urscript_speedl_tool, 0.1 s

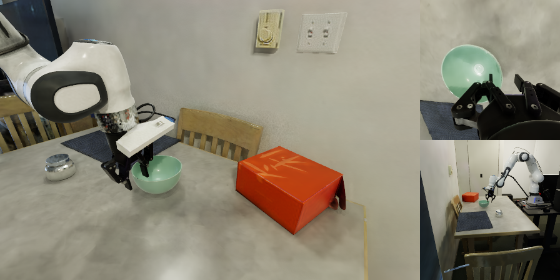R -190 340 471, 7 99 11, -55 14 -82, 52. Camera 414, 1 41 91, 100 -3 0

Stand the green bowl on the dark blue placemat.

speedl(in_tool([-0.003, 0.001, 0.012, 0.00, 0.00, 0.00]), a=5)
rq_move(102)
